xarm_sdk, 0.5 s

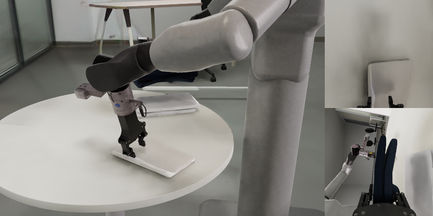R 385 -228 161, 13 98 -15, 8 -16 -98, 41. L 371 226 44, -11 -31 -94, -39 -86 33, 40. Camera 136 1137 545, 16 -91 -38, -98 -18 0
right.set_servo_cartesian([385.0, -228.4, 161.1, -98.8, -5.6, -6.6])
right.set_gripper_position(497)
left.set_servo_cartesian([371.4, 226.0, 44.3, 160.9, -1.4, -24.1])
left.set_gripper_position(484)

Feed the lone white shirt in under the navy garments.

right.set_servo_cartesian([385.2, -228.2, 161.5, -98.7, -5.6, -6.6])
right.set_gripper_position(0)
left.set_servo_cartesian([366.6, 242.2, 37.2, 163.5, -0.4, -26.7])
left.set_gripper_position(482)
